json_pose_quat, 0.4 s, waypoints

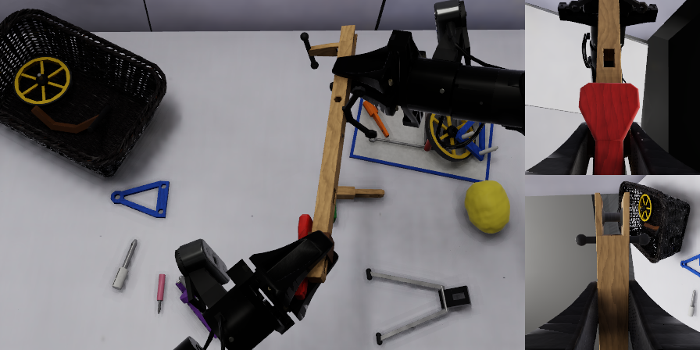R 429 -78 311, 36 88 -31, -12 -29 -95, 18. L 213 -39 326, 63 -76 16, 11 29 95, 25. Camera 28 14 931, 40 0 -92, 1 -100 0
{"right": {"position": [0.429, -0.078, 0.311], "rotation": [0.574, -0.796, 0.156, -0.113], "gripper": 0.018}, "left": {"position": [0.213, -0.039, 0.326], "rotation": [0.744, 0.575, 0.300, 0.157], "gripper": 0.025}}

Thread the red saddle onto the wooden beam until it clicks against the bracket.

{"right": {"position": [0.424, -0.070, 0.311], "rotation": [0.577, -0.796, 0.149, -0.103], "gripper": 0.000}, "left": {"position": [0.232, -0.038, 0.325], "rotation": [0.743, 0.571, 0.309, 0.165], "gripper": 0.000}}
